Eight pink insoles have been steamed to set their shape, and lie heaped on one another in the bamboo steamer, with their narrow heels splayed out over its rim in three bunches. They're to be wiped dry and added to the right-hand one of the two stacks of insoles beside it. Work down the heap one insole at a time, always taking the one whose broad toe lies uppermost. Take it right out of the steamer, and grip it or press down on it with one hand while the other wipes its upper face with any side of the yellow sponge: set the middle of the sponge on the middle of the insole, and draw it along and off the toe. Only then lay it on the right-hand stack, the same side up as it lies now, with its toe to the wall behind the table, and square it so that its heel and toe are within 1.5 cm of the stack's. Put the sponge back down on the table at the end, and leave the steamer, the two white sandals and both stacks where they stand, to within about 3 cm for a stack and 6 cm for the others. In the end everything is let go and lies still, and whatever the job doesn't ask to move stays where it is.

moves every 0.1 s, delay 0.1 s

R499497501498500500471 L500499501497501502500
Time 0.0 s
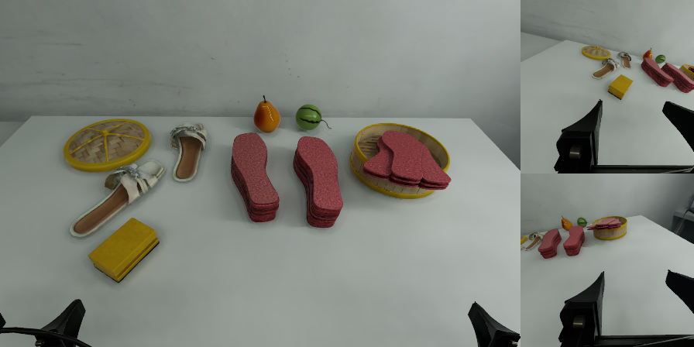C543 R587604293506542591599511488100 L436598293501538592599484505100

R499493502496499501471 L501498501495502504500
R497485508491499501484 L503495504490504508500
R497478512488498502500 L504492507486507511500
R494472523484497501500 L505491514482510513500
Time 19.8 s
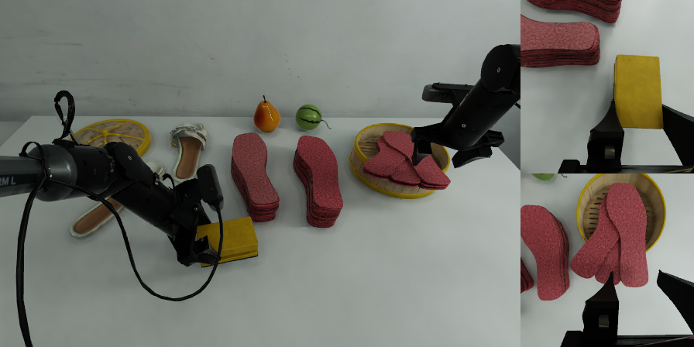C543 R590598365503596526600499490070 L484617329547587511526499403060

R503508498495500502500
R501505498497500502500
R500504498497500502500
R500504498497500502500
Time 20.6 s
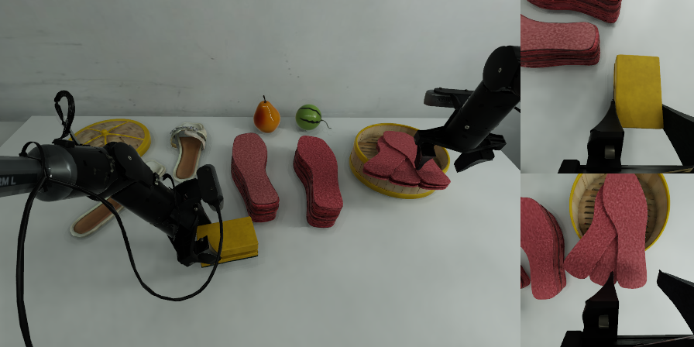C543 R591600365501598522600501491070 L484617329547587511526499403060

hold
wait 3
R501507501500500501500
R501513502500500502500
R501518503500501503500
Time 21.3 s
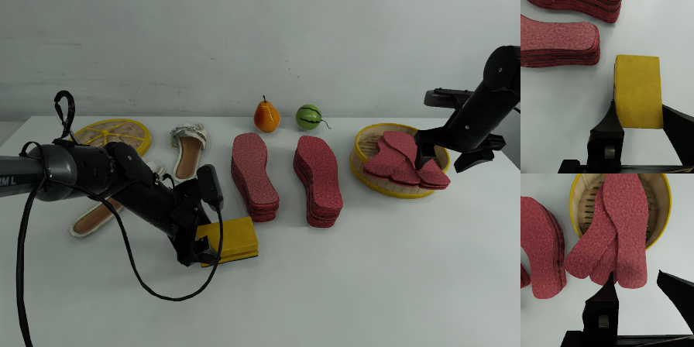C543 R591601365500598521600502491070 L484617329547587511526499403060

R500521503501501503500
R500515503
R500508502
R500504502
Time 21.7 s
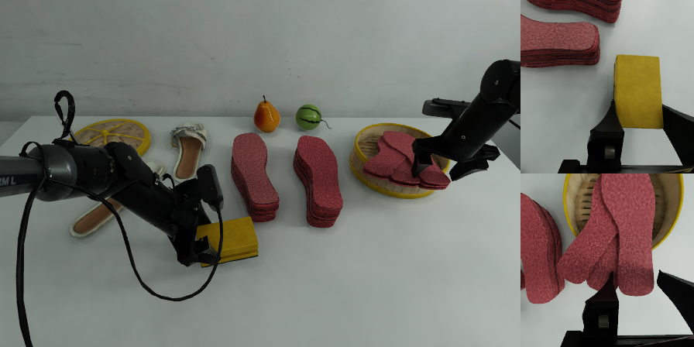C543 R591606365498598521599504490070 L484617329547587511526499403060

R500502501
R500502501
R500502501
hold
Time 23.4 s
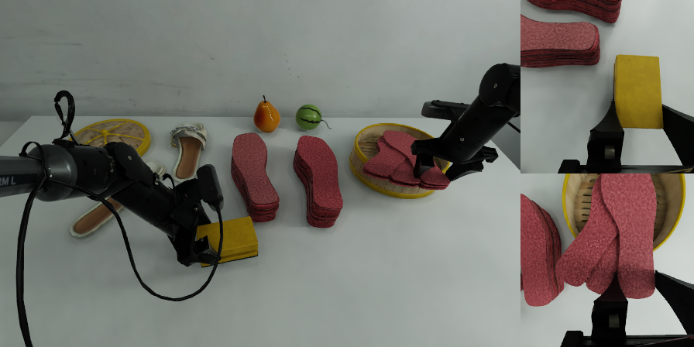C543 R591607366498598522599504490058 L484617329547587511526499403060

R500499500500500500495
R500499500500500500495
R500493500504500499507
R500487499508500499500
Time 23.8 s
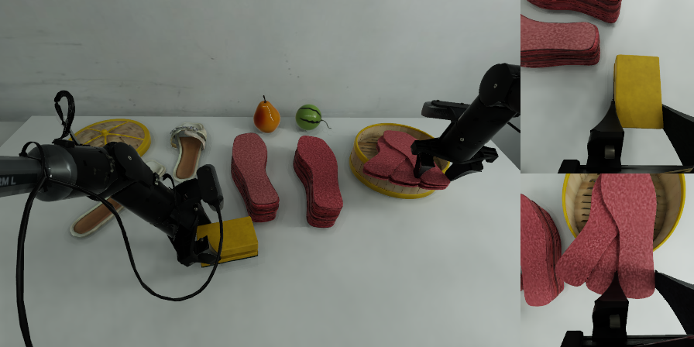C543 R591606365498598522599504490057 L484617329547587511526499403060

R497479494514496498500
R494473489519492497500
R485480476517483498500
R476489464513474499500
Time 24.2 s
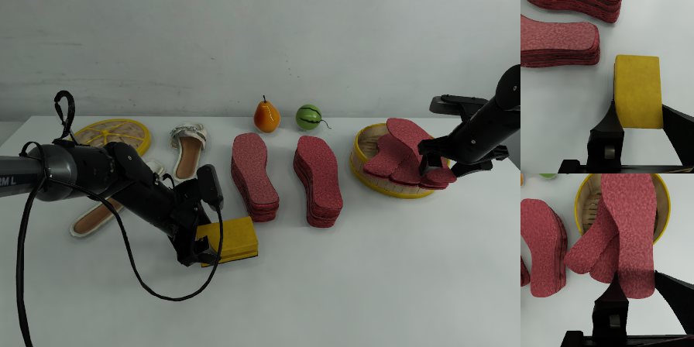C543 R590600362498594535600504496057 L484617329547587511526499403060

R467497450509465500500
R462500440508459501500
R460503435508456502500
R460506434507456502500
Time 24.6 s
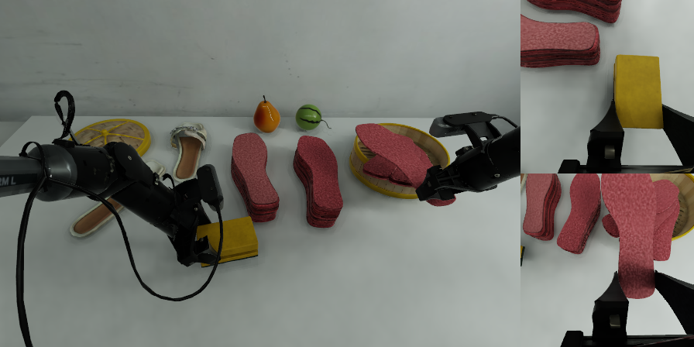C543 R578599341478589540591504541057 L484617329547587511526499403060

R461518435504460501500
R462528434500464500500
R465543439496472496500
R468552444493478494500
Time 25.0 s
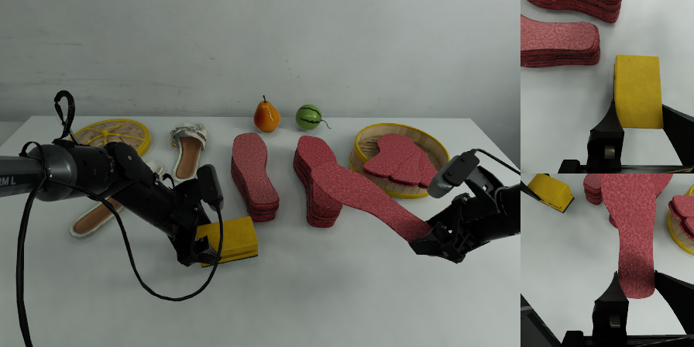C543 R568605323464588531569503572057 L484617329547587511526499403060

R475555455494486492500
R481554464495490492500
R489544479497494494500
R494534489498497497500
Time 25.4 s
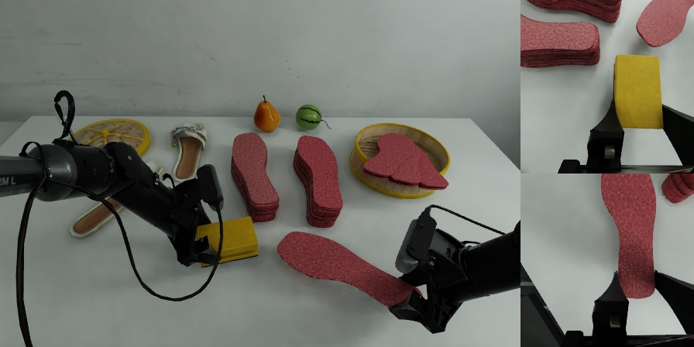C543 R559623307467593518555504583057 L484617329547587511526499403060

R497519496
R498510497
R499506497
R499506496
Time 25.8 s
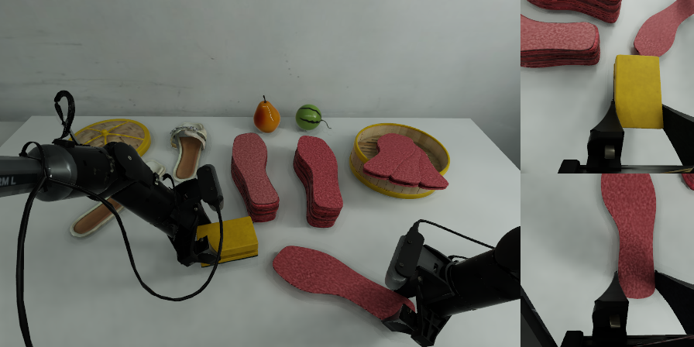C543 R559626307468593519555502584057 L484617329547587511526499403060

R499506495
R499505495
R499504496
R500502498
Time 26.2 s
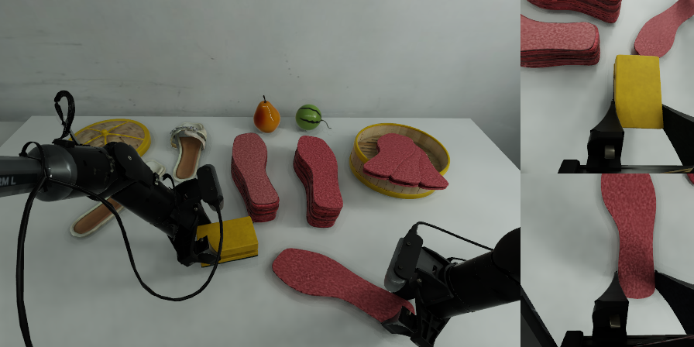C543 R559627306468593517554503584057 L484617329547587511526499403060

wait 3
L507500498
L515500495
L536499489
L555499484
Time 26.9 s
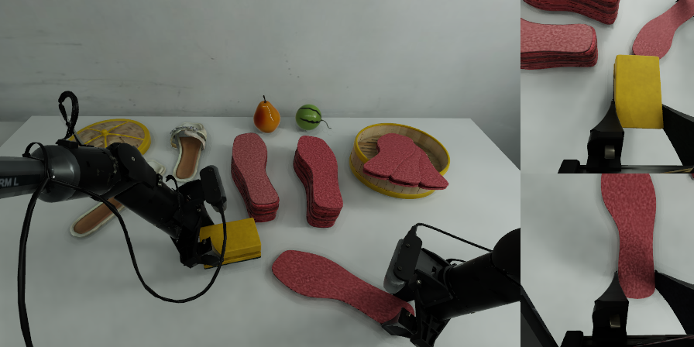C543 R559628306468593517554503584057 L487617328548587510525497403060

L570498480
L577497480
L580499481
L581500481
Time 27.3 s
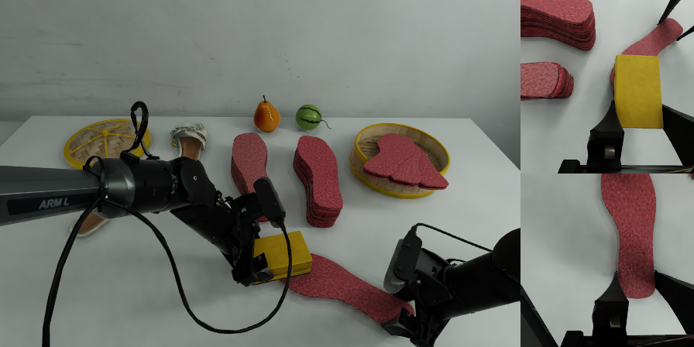C543 R559628306468593517554503584057 L513616319547588509524497403060

L571504484
L561507487
L537514494
L520520500
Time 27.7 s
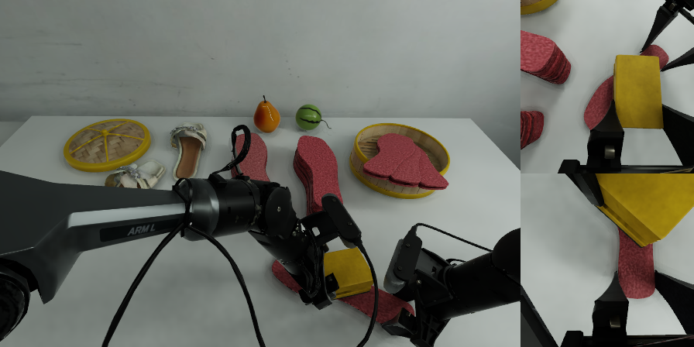C543 R559628306468593517554503584057 L532618313546588509525497403060

L508518504
L504513505
L496508506
L490506508
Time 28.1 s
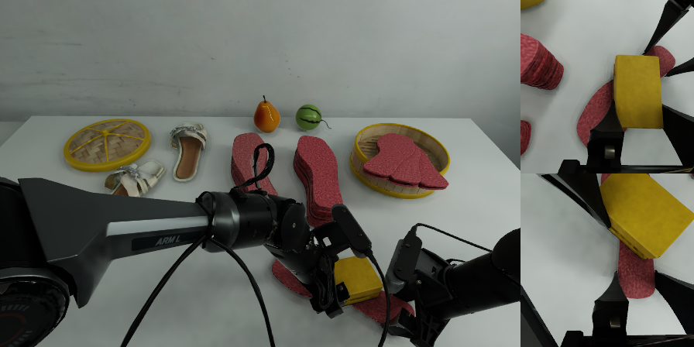C543 R559628306468593517554504584057 L535622313546588510525498403060

L474506514
L459505520
L448505524
L445504525
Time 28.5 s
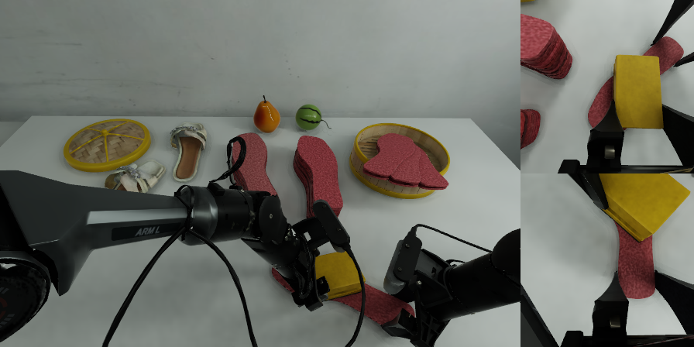C543 R559628306468593517554504584057 L526623317547588510526498403060

L444503524
L444501523
L444498521
L443495519
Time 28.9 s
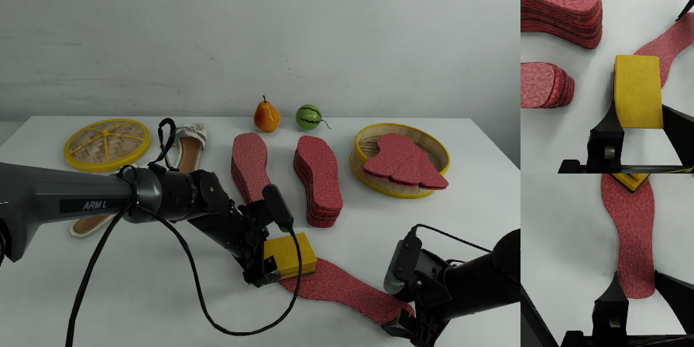C543 R559628306468593517554504584057 L505623327547588512527499404060

L446488511
L448484503
R499492502503500503500 L462485498
R498484502505501507500 L473489496
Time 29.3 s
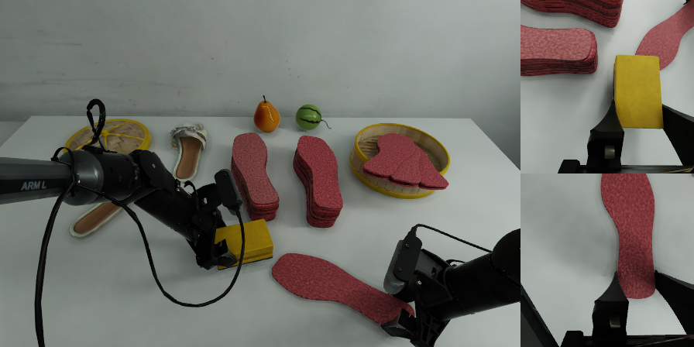C543 R559627306468593517554503584057 L487618330547587512528499404060

R494466512508507512500 L486495497
R490453518508512516500 L494498497
R481452538505523514500 L498500498
R475456557502533511500 L498501498
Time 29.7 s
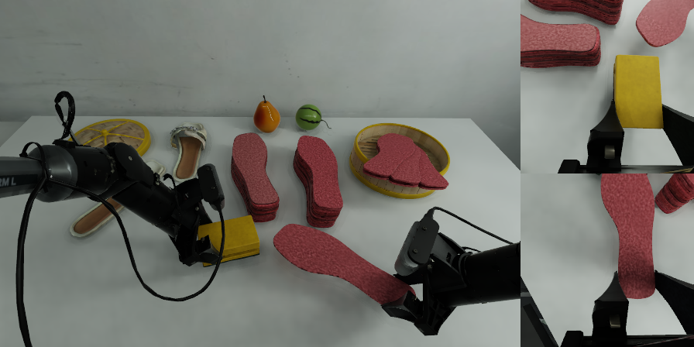C543 R556615313459586531563503577057 L485617330548587512527498404060

R474471562497538506500 L498501498
R483486550496531502500 L498501498
R485495547494529499500
R487498538495522499500
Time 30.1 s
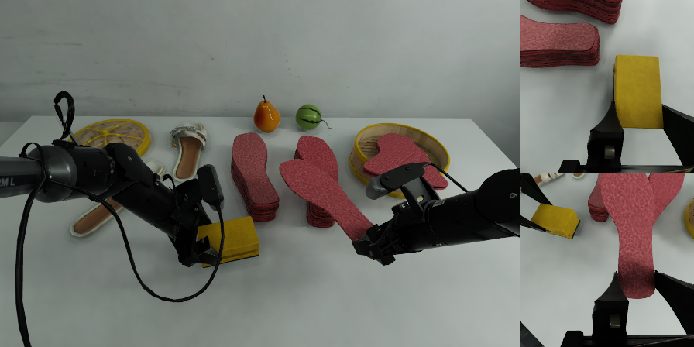C543 R548608330468586540587509549057 L484617329548587511526498404060

R483497550494529499500
R487498537496521499500
R483498547493528500500
R483501548491528500500
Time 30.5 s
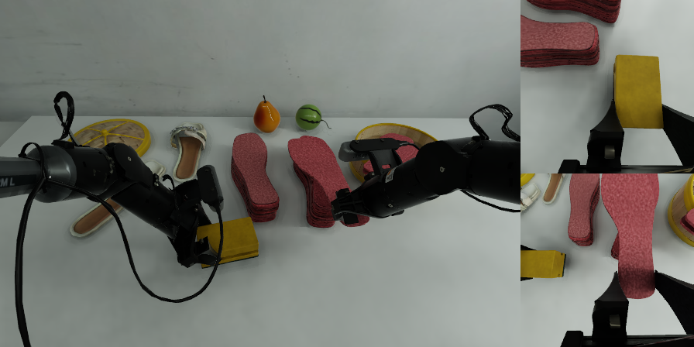C543 R543606344481588542597511523057 L484617329547587511526499403060

R482503550490530501500
R491509531492520500500
R497514514494510499500
R500514504496503498500
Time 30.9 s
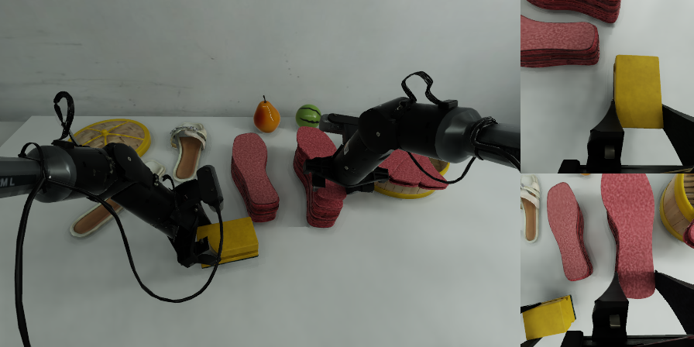C543 R538608357490592538599513496057 L484617329547587511526499403060

R500511502497501498500
R500505502
R500502501
hold
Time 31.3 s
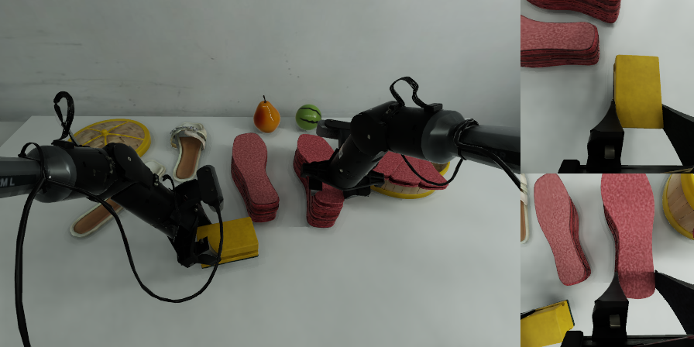C543 R538611357491593535599512494057 L484617329547587511526499403060

hold
hold
R500500501500499499514
R500499500500500499514
R501492500501500499508
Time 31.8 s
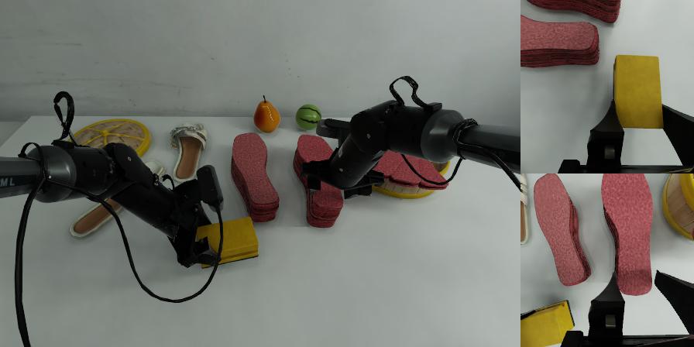C543 R538611358492593536599511494066 L484617329547587511526499403060

R503485501500501499500
R517480508502511496500
R531476515504520493500
R551477524506532488500
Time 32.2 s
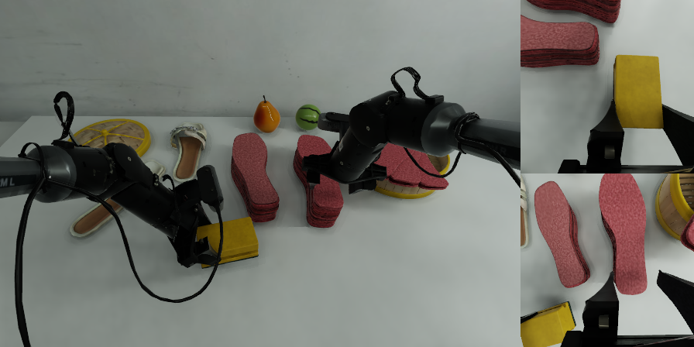C543 R540607359496593537599508489070 L484617329547587511526499403060

R564479530506539485500
R564487528505538485500
R560491523503534486500
R544499515500525491500
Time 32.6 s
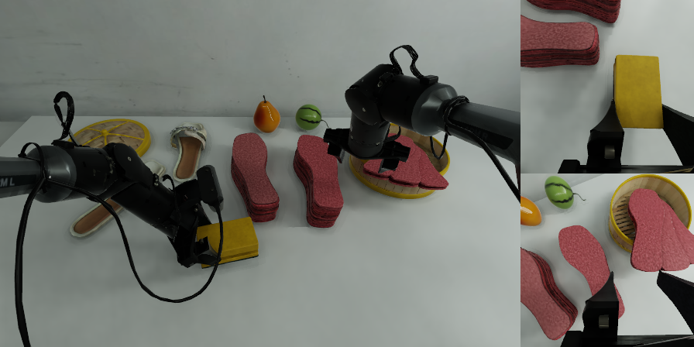C543 R558600370529588539585495448070 L484617329547587511526499403060

R531504509498518495500
R518505504498510498500
R511504501498505499500
R507501500
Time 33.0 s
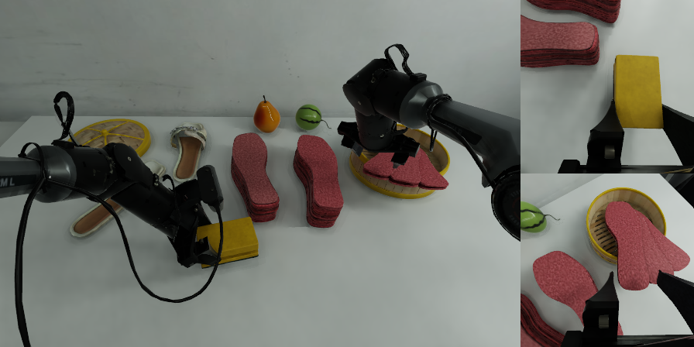C543 R564601372537587534578491438070 L484617329547587511526499403060

R506500499
R506500499
R506501499
R505501499
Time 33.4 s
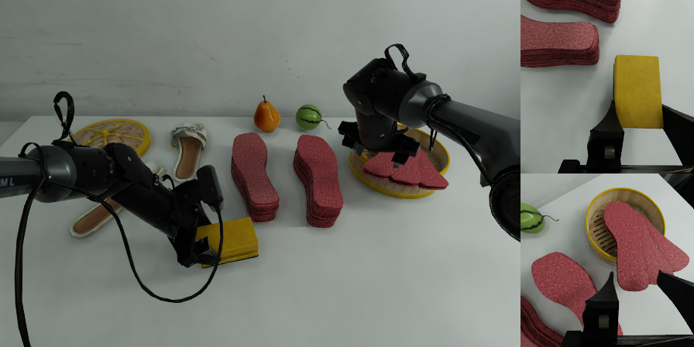C543 R564601372537587533577491437070 L484617329547587511526499403060

R503500499
hold
hold
hold
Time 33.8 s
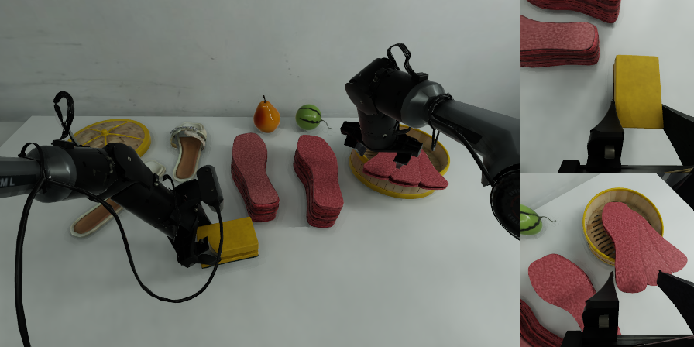C543 R565601372538587532577490436070 L484617329547587511526499403060

hold
R501507500498499500500
R501514501496498500500
R501519501495498500500
R500523501494497500500
R498516501496498501500
R497509501498498501500
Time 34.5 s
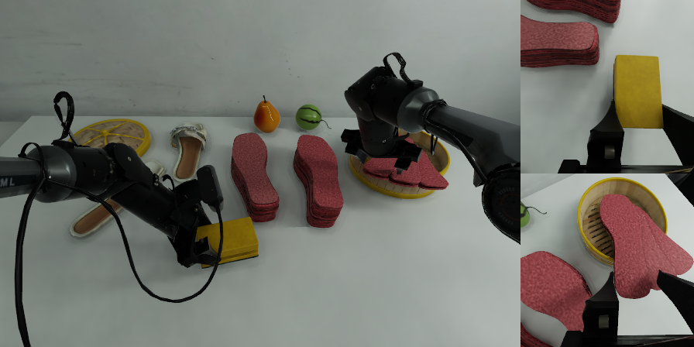C543 R567606372539588528577486438070 L484617329547587511526499403060

R496504501
R496502501
R496502501
R496502501
R497502501
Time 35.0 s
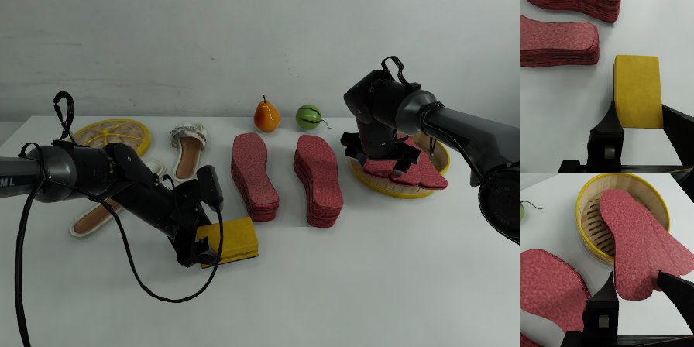C543 R567607372539588527577485439070 L484617329547587511526499403060

R497501501
R498500501
R498500501
hold
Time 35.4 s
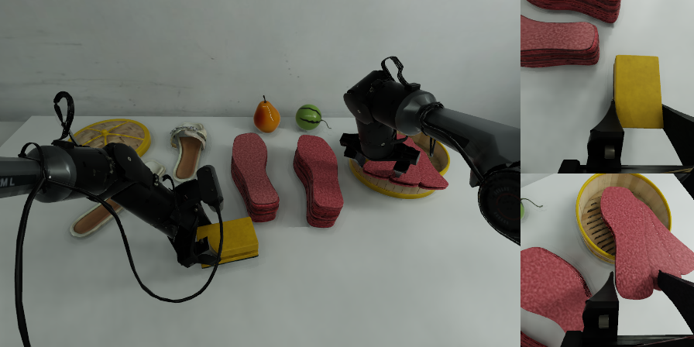C543 R567608372538588527578485439070 L484617329547587511526499403060

hold
hold
hold
R500500500500500500495
R500500500500500501495
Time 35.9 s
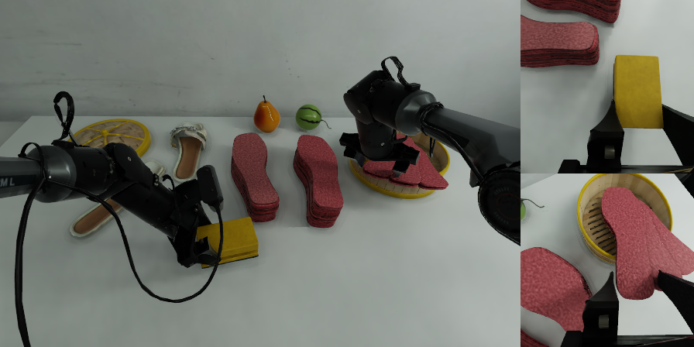C543 R566608372538588527578485439069 L484617329547587511526499403060

R500500500500500500495
R500500500500500500495
R501500500500500500495
R501500500500500500495
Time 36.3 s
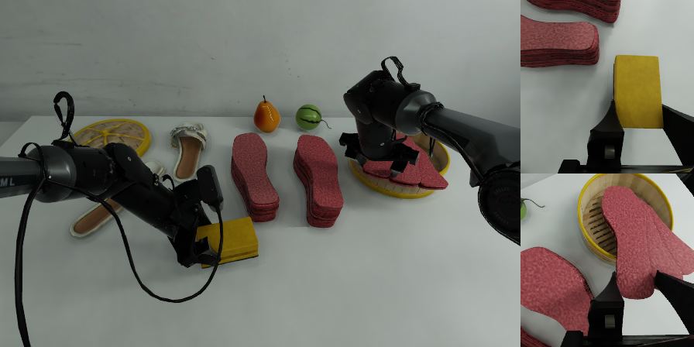C543 R566608372538588528578486439062 L484617329547587511526499403060

R501500500500500500495
R501500500500500500495
R501500500500500500495
R500500500500500500495
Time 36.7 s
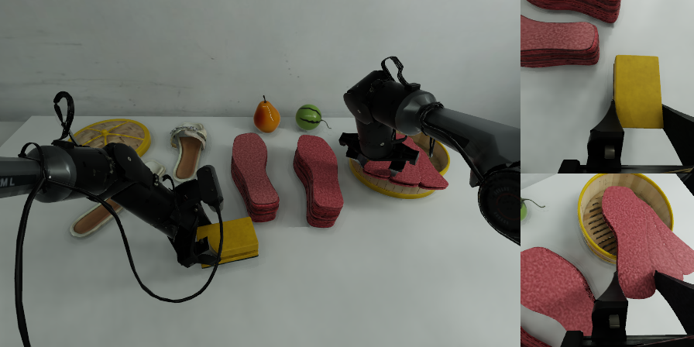C543 R566608372538588528578486439058 L484617329547587511526499403060

R501500500500500500495
R500494499504500499507
R500489499508500498500
R499478494514498497500
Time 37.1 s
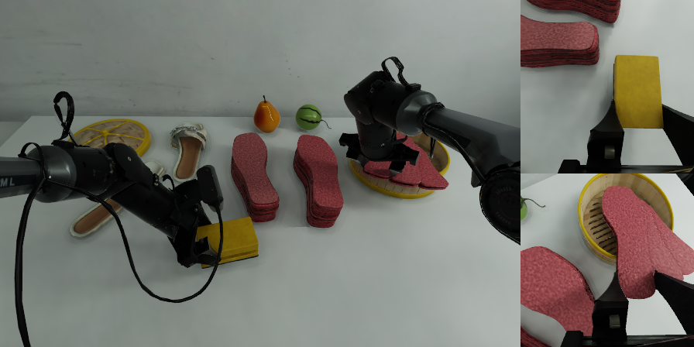C543 R567608372538588529578486439058 L484617329547587511526499403060

R498468491520496496500
R493472477517486498500
R491480466511477499500
R489489450505466500500
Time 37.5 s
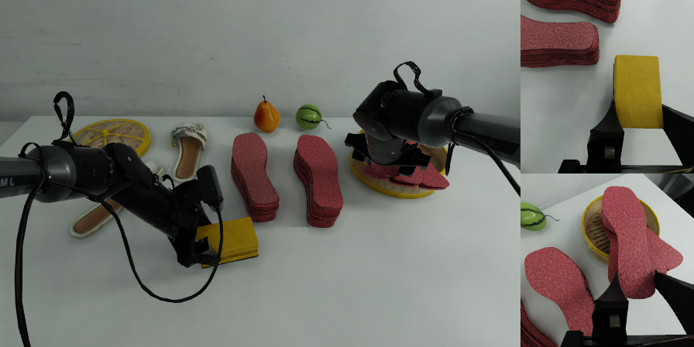C543 R567601364535581547585494447058 L484617329547587511526499403060

R487493439502458500500
R486494432502453500500
R484494430501452500500
R484495431501454501500
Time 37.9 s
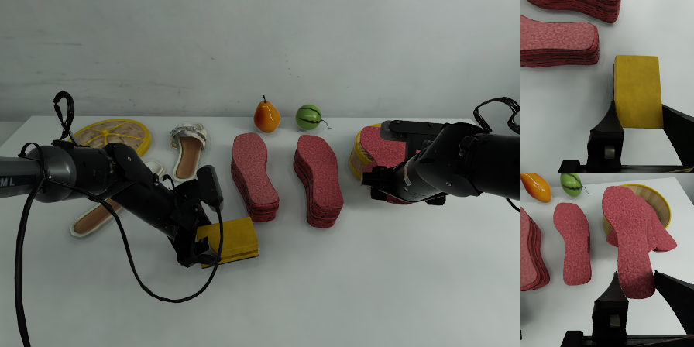C543 R564600344512581557599494487058 L484617329547587511526499403060

R489496454501468501500
R490497458501471500500
R493497470502479501500
R492505461501474500500
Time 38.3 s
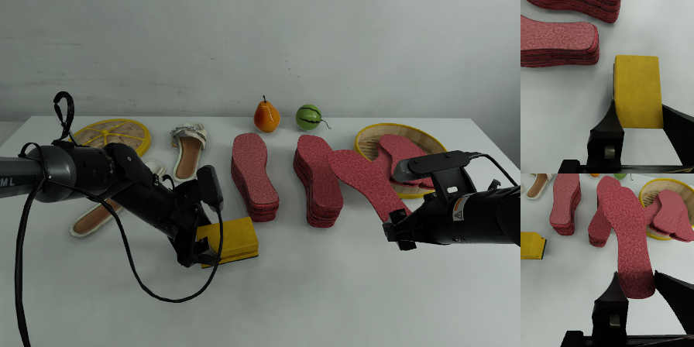C543 R562600325487582555595495531058 L484617329547587511526499403060

R493506469501480501500
R492512460501474501500
R493509469501480501500
R492528464500477501500
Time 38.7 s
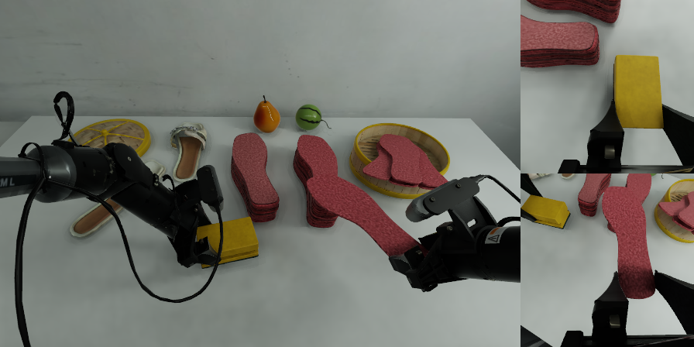C543 R560603314473582550584495554058 L484617329547587511526499403060

R491544463499477501500
R493536472500483501500
R495537480501487501500
R497540486501490501500
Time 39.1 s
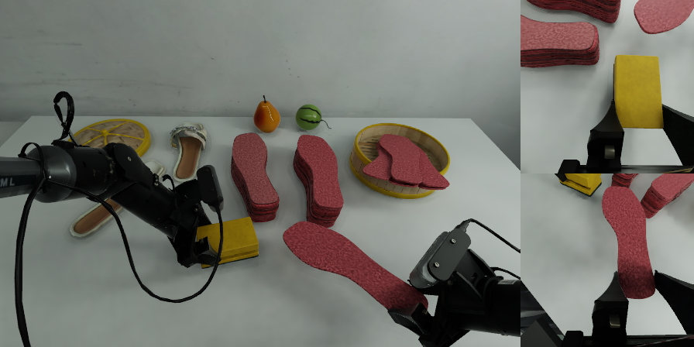C543 R558614304462582543572496570058 L484617329547587511526499403060

R498533490501492500500
R499523495500496499500
R499510499
R499505499
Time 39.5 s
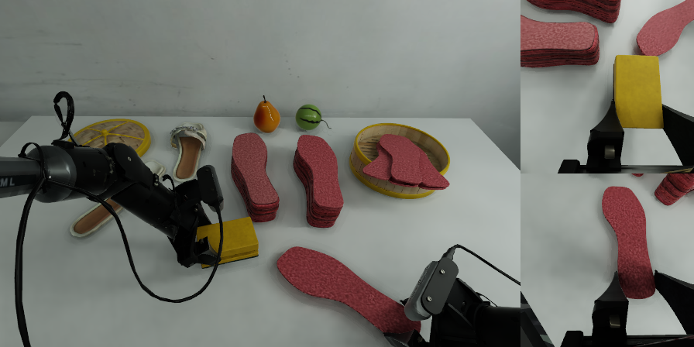C543 R559625301461583540566495575058 L484617329547587511526499403060

R498502498
R497502497
R497502497
R497502498
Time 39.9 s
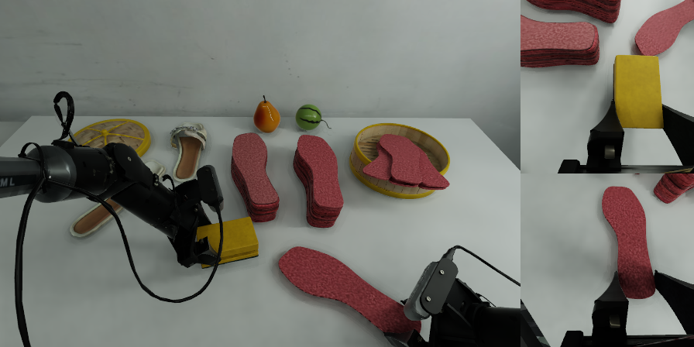C543 R559625301461583541567495574058 L484617329547587511526499403060

R497501498
R498501498
hold
hold
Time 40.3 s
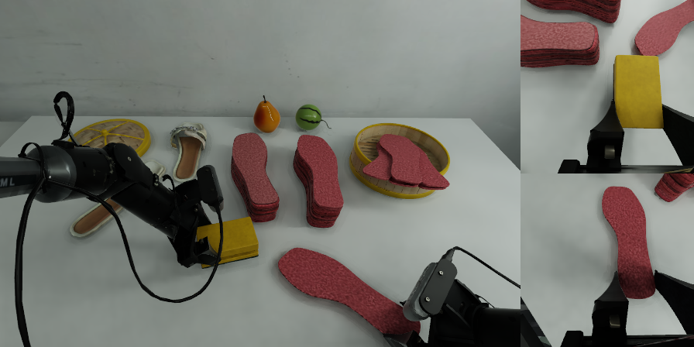C543 R558625301461583540567496574058 L484617329547587511526499403060

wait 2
R499501501499498499500
R499502502498496498500
R499502503497494496500
R499501505497494496500
R499501506497494496500
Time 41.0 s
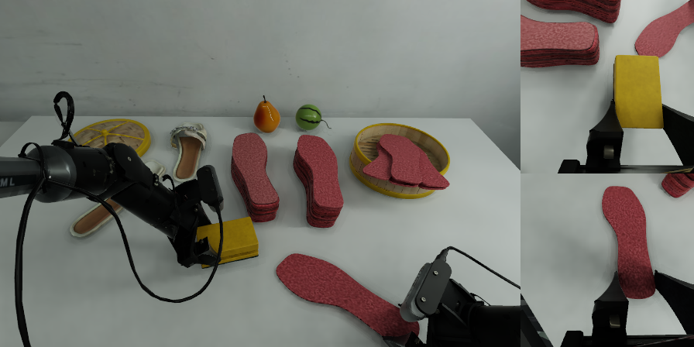C543 R558626301462585535564497577058 L484617329547587511526499403061

R500503505497493495500
R500502503498494496500
R500501501499496498500
hold
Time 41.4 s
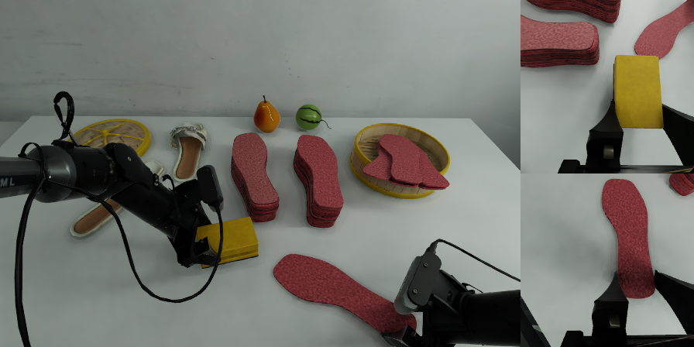C543 R558627302463588531560497580058 L484617329547587511526499403061

hold
hold
hold
hold
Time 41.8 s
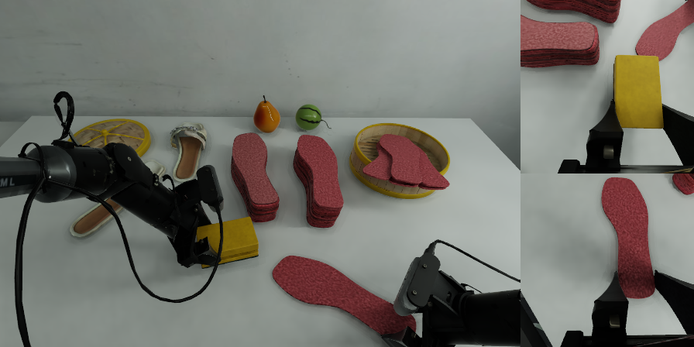C543 R558627302463588530560497580058 L484617329547587511526499403061

hold
hold
hold
hold
